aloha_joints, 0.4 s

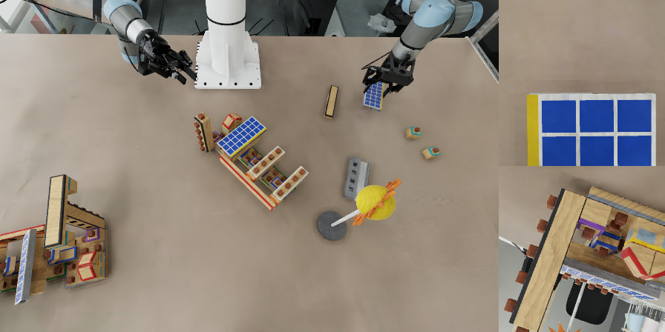R joints -9 -81 97 15 38 166, 248 -119 176, 67 70 -22, -73 60 -32, 43. L joints -19 -59 -115 -140 -103 -54, 201 556 50, 0 0 -100, -38 -92 0, 66. Camera 800 5 697, -43 7 -90, 6 100 5
[-0.331, -1.035, -2.007, -2.437, -1.792, -0.939, 0.76, -0.156, -1.405, 1.686, 0.261, 0.657, 2.897, 0.49]

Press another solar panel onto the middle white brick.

[-0.501, -1.399, -2.114, -1.929, -1.906, -0.669, 0.30, -0.156, -1.405, 1.686, 0.261, 0.657, 2.897, 0.49]
